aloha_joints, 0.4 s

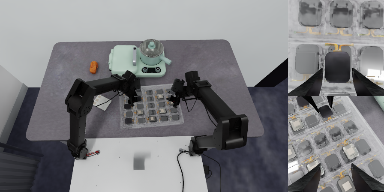R joints 8 78 52 -41 -32 -53, 283 -178 126, 25 57 -79, 92 -40 0, 43. L joints -34 117 77 -32 17 46, 327 12 20, 4 -41 -91, -99 -11 1, 42. Camera -145 -11 916, 48 -3 -88, -3 -100 2
[-0.598, 2.037, 1.346, -0.561, 0.299, 0.802, 0.48, 0.136, 1.361, 0.914, -0.719, -0.557, -0.928, 0.49]

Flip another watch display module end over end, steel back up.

[-0.601, 2.037, 1.344, -0.555, 0.295, 0.797, 0.31, 0.136, 1.361, 0.914, -0.719, -0.557, -0.928, 0.63]
